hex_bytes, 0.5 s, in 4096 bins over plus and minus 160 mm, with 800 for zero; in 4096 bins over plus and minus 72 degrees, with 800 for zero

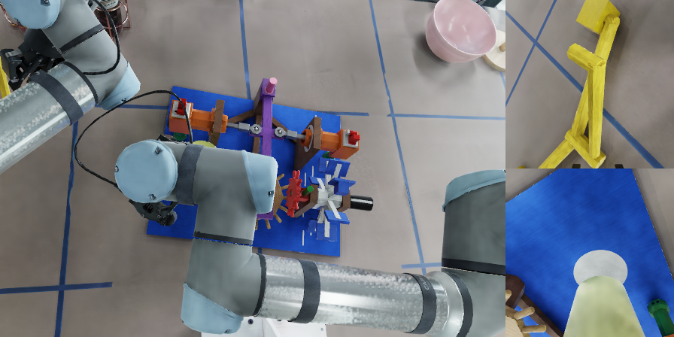R 48 732 279, 27 87 40, -84 1 55, 76. L -307 753 424, -52 80 -31, 58 60 56, 34. Camera 850, 19 92 34, 98 -20 0

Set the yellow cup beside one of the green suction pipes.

8077FD8017FE7FB8069688008008008008008009CF
